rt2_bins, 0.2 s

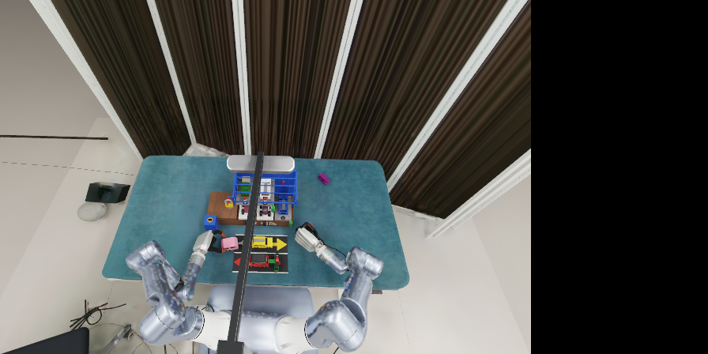R 448 -208 86, 68 -20 -71, 29 96 1, 30, tips -22 97 108, -39 121 132, -34 77 77, -48 82 64, -65 80 58. L 364 177 57, 18 -79 -59, 98 21 0, 54, tips -4 91 125, 11 134 149, 13 82 72, 32 78 72, 49 80 66. Camera -93 -35 1273, 56 3 -82, 5 -100 0

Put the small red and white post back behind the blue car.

0 128 125 124 128 130 125 184 128 128 128 128 128 128 128 128 128 128 128 128 128 128 128 128 128 128 128 128 128 106 128 128 128 128 128 128 128 128 128 128 128 128 128 128 128
